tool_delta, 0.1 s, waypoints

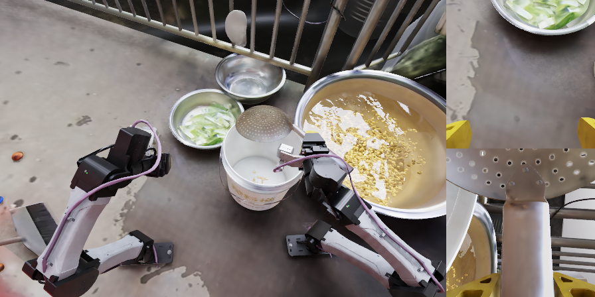R 242 616 409, 6 8 100, -7 -99 8, 30. L -228 638 355, 8 78 62, 99 0 -13, 71. Camera 896, -2 85 52, 100 3 0

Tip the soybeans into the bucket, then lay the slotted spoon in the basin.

R490524500490491509470 L500501500500500501501
